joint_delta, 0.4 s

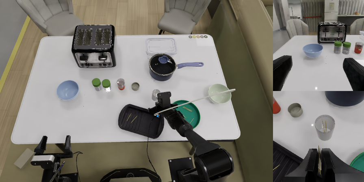R joints 11 89 -40 -10 3 18, 368 -195 96, 66 18 -73, 16 -98 -9, 3. L joints -4 1 3 0 5 2, 186 296 185, 100 -1 -7, -1 -100 -5, 82. Camera 5 -46 975, 45 -3 -89, -6 -100 1

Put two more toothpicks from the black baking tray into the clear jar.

R484497512632378312497
